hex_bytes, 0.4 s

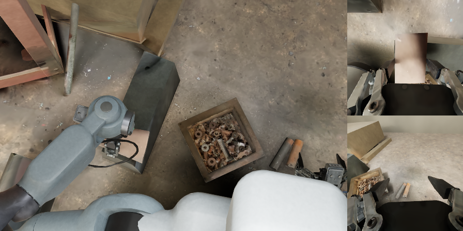R 393 1449 236, 2 57 82, 100 2 -4, 101. L -151 1492 283, 0 100 1, 28 -1 96, 76. Camera 1686, 0 97 23, 100 0 0

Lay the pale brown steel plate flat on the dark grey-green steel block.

8008008008008008000007FA7FC898800800800A7C
